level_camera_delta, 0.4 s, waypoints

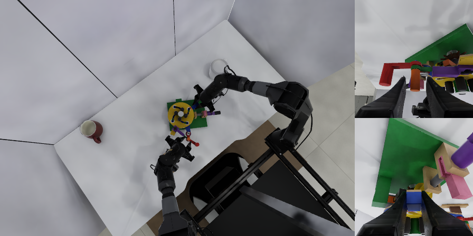R 94 933 251, -44 86 -26, 53 1 -85, 18. L 39 896 71, 42 77 48, -77 1 64, 28. Camera 1022, 0 98 20, 100 0 0

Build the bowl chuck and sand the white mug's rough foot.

R500500500499500500492 L492486492500500501501
